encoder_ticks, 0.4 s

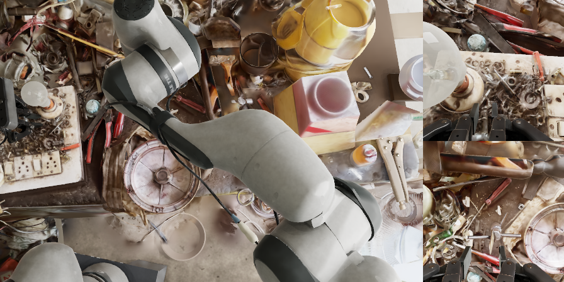R joints 39 51 16 -57 -10 107 112, 521 270 199, -3 3 -100, -88 -47 1, 41. L joints -64 -52 115 -131 32 136 93, 393 581 67, 19 -44 -88, -92 -40 0, 22. Camera 187 60 1212, 21 4 -98, 20 -98 0
2486,2633,2226,1403,1933,3263,3327,41,1316,1458,3351,560,2410,3591,3109,22

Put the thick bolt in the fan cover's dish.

2436,2460,2229,1065,1955,3384,3382,40,1318,1462,3350,558,2411,3591,3109,22
